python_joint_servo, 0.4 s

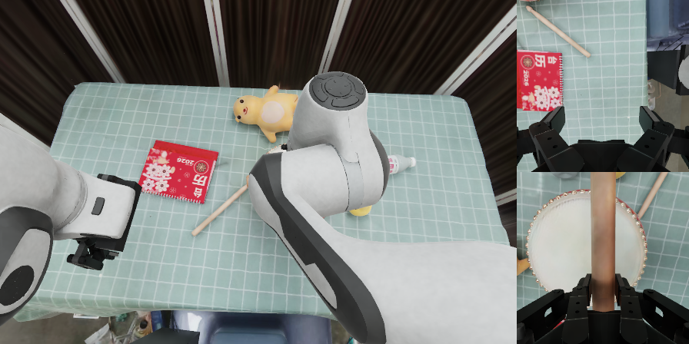R joints -1 2 21 -130 0 133 56, 495 -75 220, 2 1 -100, -99 -15 -2, 26. L joints -1 -41 1 -154 1 113 46, 326 251 317, 0 1 -100, -100 3 0, 85. Camera 262 -3 827, 36 3 -93, 11 -99 1
right.servo_j([-0.022, 0.029, 0.360, -2.271, -0.006, 2.315, 0.977])
right.gripper.move(0.026)
left.servo_j([-0.014, -0.724, 0.009, -2.689, 0.017, 1.964, 0.802])
left.gripper.move(0.085)

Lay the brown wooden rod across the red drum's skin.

right.servo_j([-0.025, 0.178, 0.333, -2.169, -0.084, 2.335, 0.993])
right.gripper.move(0.000)
